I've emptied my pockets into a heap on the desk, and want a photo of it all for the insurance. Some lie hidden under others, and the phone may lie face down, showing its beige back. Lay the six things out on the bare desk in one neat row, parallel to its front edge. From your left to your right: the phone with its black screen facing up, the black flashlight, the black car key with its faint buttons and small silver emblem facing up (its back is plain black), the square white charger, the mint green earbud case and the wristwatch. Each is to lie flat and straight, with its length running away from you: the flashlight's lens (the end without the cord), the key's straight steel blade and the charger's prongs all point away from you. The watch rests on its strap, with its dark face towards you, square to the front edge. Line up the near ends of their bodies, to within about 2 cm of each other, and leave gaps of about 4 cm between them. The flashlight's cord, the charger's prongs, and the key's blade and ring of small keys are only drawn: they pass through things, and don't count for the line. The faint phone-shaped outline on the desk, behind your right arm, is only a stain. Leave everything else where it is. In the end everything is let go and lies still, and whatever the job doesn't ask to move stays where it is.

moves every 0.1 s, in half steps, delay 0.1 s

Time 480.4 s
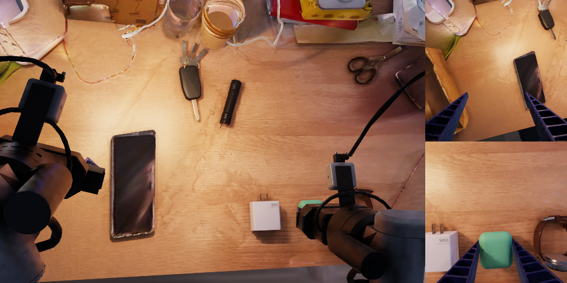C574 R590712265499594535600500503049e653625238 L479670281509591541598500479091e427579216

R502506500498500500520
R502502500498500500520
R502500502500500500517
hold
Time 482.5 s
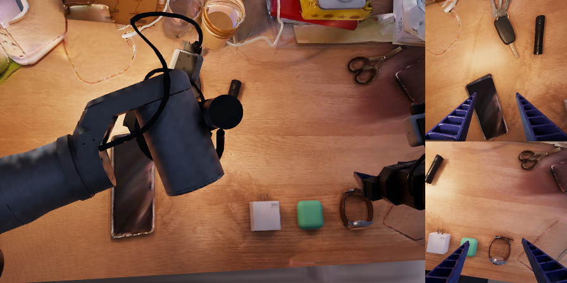C574 R609678282489591539597501524085e670587236 L522689296507596526596500474061e461624250

R533458531506492499500 L602548543490504505492
R515480515 L598548541490502503489
R505494506 L590548538490502503493
L559546529494500503495
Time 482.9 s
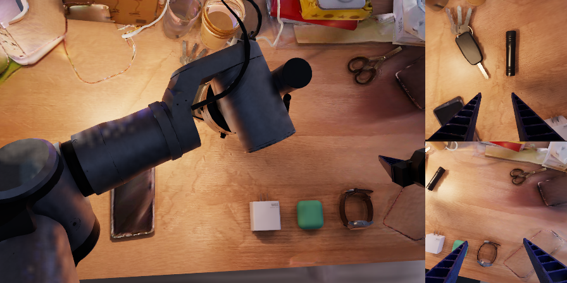C574 R614671287487590542596500529089e671574232 L543699304506598518596499471047e483627260

L532542517496500502500
L507526509
L504506504
hold
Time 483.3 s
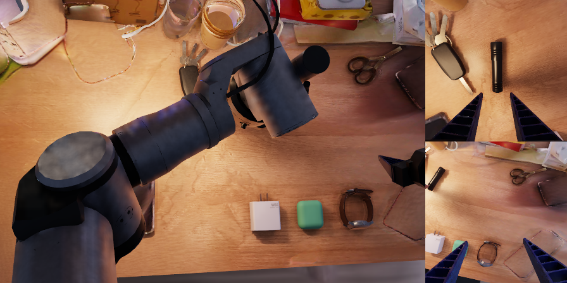C574 R614671287487590542596500529089e671574232 L550705307505599516596500471045e495626261

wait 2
L502514502500498500500
L504526502500494500500
L502536502
L500538500
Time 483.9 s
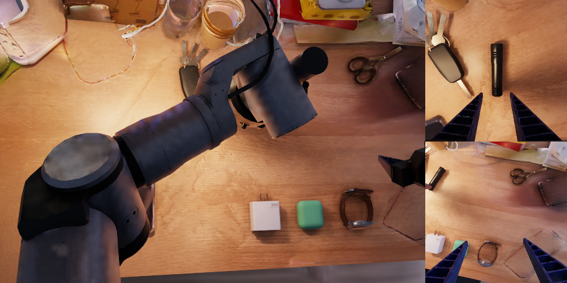C574 R614671287487590542596500529089e671574232 L550708308505599516596500473045e496627261

L498532500
L500522500
L500512500500500500460e501490508
L500504500500500500460e497488510
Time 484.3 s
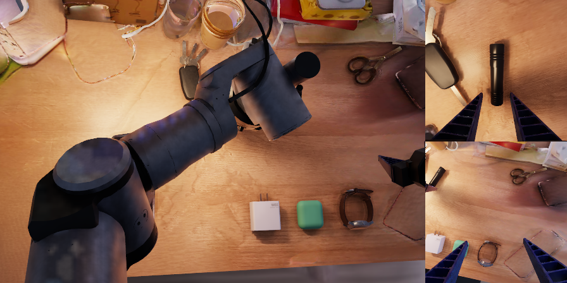C574 R614671287487590542596500529089e671574232 L551714308505599516596499473038e498628260

L494500505502500502469
L498500502500500500480
L500500500500500500480
L500500502500500500480
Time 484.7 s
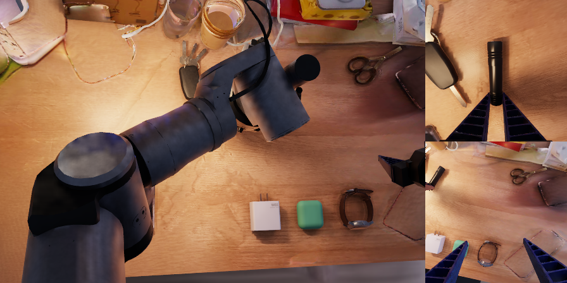C574 R614671287487590542596500529089e671574232 L550714308505599516596500473020e498626261

hold
hold
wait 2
L500480496
L499460492500498500490
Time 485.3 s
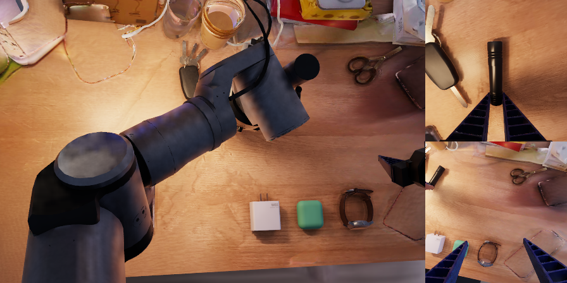C574 R614671287487590542596500529089e671574232 L550713308504599516596500473020e497626261

L486454461500492500490
L477462430500488500490
L467480405500488500490
L468490396500486498490
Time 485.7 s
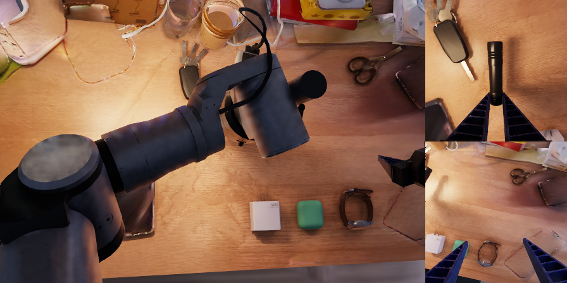C574 R614671287487590542596500529089e671574232 L546706299503599516598500481020e488628259

L464496389500486498490
L464496389500486498490
L462496389498484500490
L462496389498484500490
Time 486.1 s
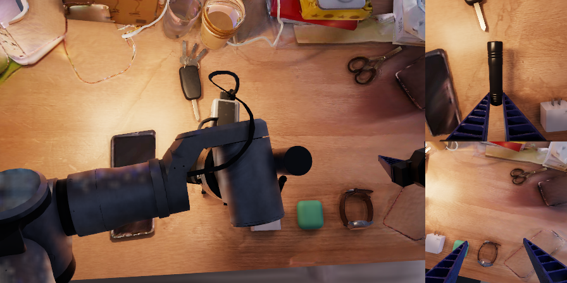C574 R614671287487590542596500529089e671574232 L538705278501599517600500493020e476633250

L466504397500486500490
L467512403500486500490e460508461
L478526438498492498490e472500480
L489536473
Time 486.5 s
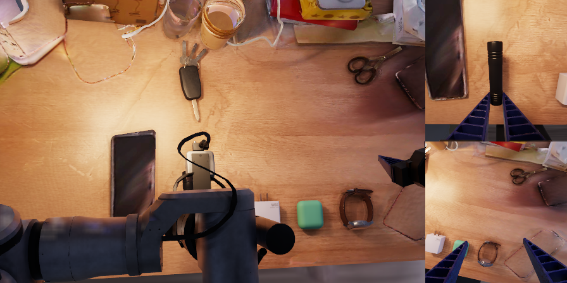C574 R614671287487590542596500529089e671574232 L532706259499599517600500504020e468636242

L495524494
L493510495
L498500500
hold
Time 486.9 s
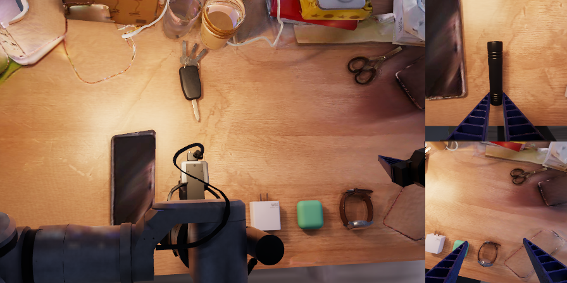C574 R614671287487590542596500529089e671574232 L531710257500599517600499504020e467637240

hold
L498510498
L500520498500502502490
L500522496
L502516496
L500508498500502500520
